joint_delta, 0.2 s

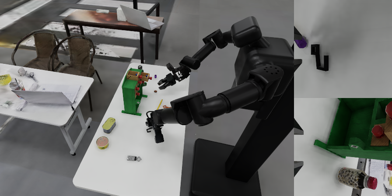R joints -41 -56 78 -102 -70 7 -28, 507 -177 92, 77 29 -57, 37 -93 2, 43. L joints -86 39 -133 -83 -102 -7 11, 498 157 45, 28 -50 -82, 88 48 0, 32. Camera 330 950 1042, 17 -70 -69, -97 -24 0

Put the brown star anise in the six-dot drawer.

R483497507544491536566501 L500500500500500500500501
